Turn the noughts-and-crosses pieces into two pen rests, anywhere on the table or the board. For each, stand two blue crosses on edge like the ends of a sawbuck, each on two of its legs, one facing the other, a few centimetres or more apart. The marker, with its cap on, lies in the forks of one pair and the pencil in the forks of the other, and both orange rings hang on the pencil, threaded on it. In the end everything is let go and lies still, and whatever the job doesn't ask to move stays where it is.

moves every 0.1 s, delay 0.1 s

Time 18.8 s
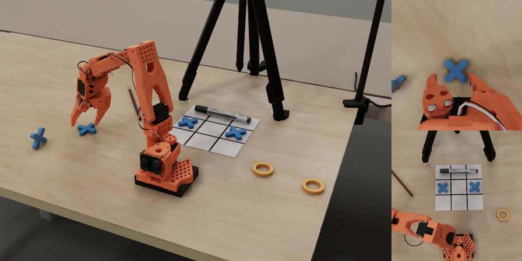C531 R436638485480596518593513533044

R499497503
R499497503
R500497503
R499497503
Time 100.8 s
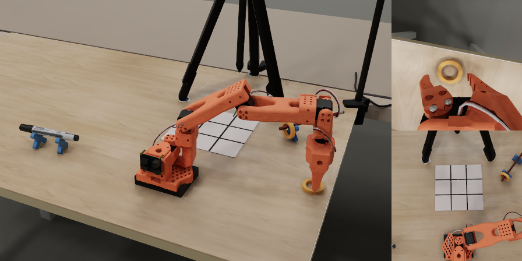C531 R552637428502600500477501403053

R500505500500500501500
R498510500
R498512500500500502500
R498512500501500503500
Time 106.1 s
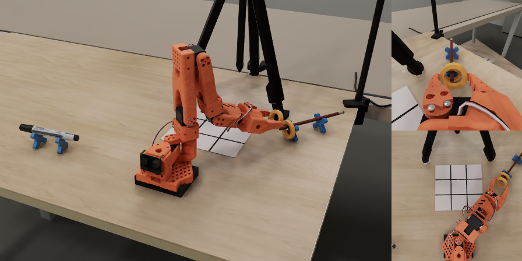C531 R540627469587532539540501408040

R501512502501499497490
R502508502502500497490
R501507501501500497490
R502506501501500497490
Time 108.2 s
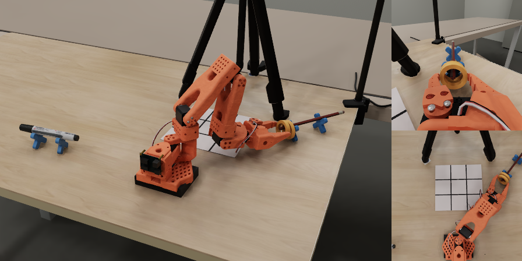C531 R547633473590514541541501409040

R501501500500500500508
R500500499500500500512
R501500497500501500506
R502500496500502500505
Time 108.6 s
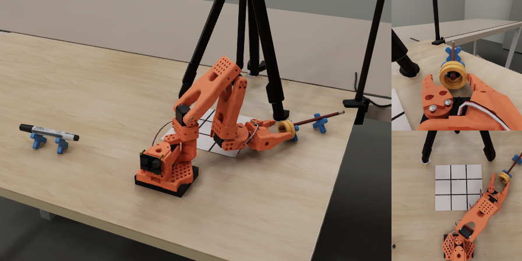C531 R547633473590513541541501409052

R502501496
R498500496499501501500
R496499494
R489491491498501503500
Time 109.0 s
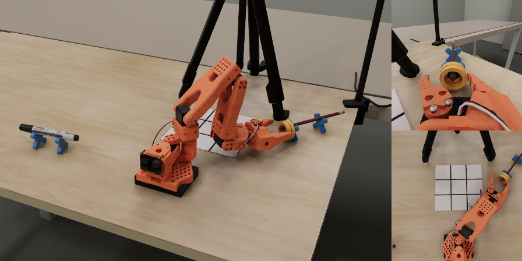C531 R547633473590513541541501409054

R483483488498501504500
R482467487500501499500
R483456488501502496500
R490472492
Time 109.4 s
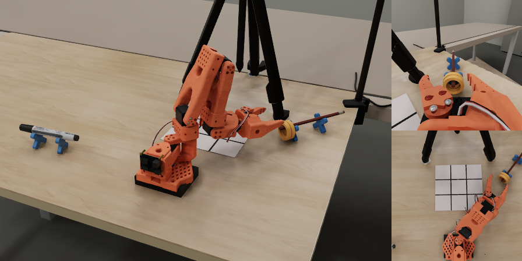C531 R540620469590512541541501409054

R495488494
R498499496
R499502497
R500502497
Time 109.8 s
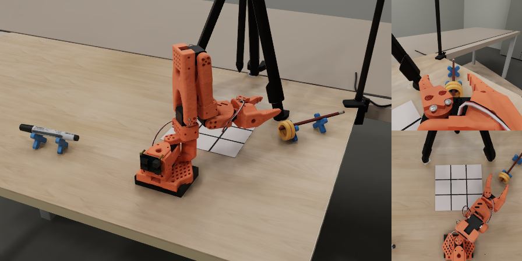C531 R539616468591509541541501409054

R500502497
R499502497
R499502498
hold
hold
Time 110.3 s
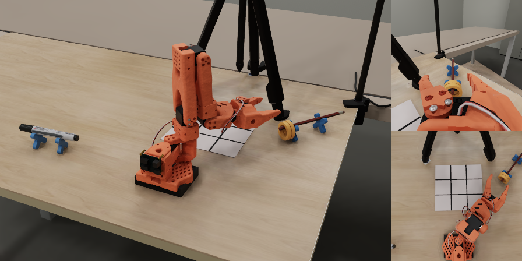C531 R539617468591510540540501408054

hold
hold
hold
hold
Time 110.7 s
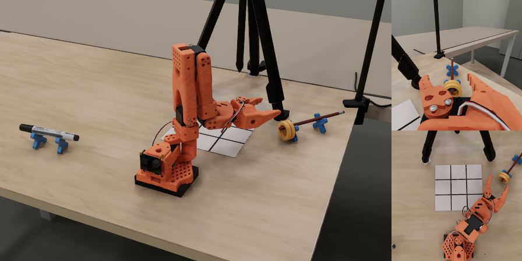C531 R539617468591510540540501408054

hold
hold
hold
hold
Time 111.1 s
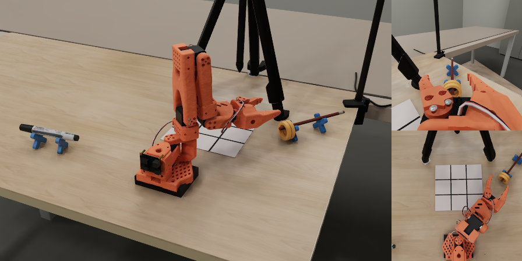C531 R539617468591510540540501408054

hold
hold
hold
hold
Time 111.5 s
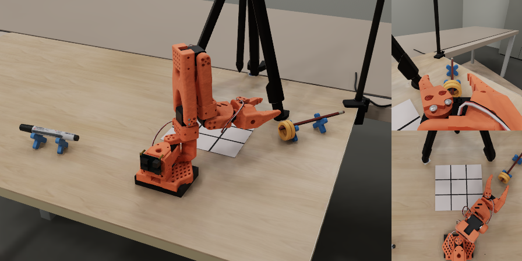C531 R539617468591510540540501408054

done
